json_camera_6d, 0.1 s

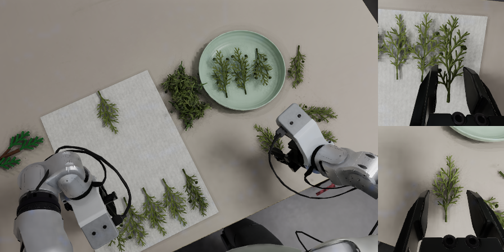R 188 34 904, -44 -21 87, 73 -64 22, 44. L -160 181 847, 23 61 76, -89 44 -8, 29. Camera 926, 0 -29 -96
{"right": {"position": [0.188, 0.034, 0.904], "rotation": [-0.519, -0.737, -0.433, 0.734, -0.644, 0.217], "gripper": 0.044}, "left": {"position": [-0.160, 0.181, 0.847], "rotation": [0.385, 0.658, -0.646, -0.892, 0.444, -0.080], "gripper": 0.029}}

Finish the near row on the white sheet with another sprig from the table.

{"right": {"position": [0.191, 0.036, 0.906], "rotation": [-0.526, -0.737, -0.424, 0.735, -0.645, 0.209], "gripper": 0.045}, "left": {"position": [-0.167, 0.189, 0.853], "rotation": [0.374, 0.651, -0.660, -0.905, 0.410, -0.108], "gripper": 0.000}}
